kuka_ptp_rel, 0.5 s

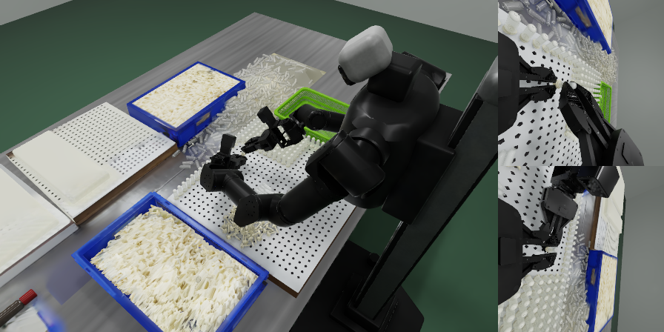R joints -15 -20 36 -112 -49 48 -42, 513 -40 92, 76 17 -62, 23 -97 0, 13. L joints -34 13 -34 -55 0 2 -57, 517 -37 32, 14 -85 -50, -99 -16 0, 4. Camera -124 772 1075, 41 -55 -73, -80 -60 0

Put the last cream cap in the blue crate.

R: PTP_REL {A1 -0.67, A2 -0.79, A3 0.99, A4 0.12, A5 -1.36, A6 -1.00, A7 -0.90}
R: GRIP(3.6)
L: PTP_REL {A1 0.01, A2 0.32, A3 -0.53, A4 -0.42, A5 0.65, A6 0.24, A7 0.33}
L: GRIP(0.0)
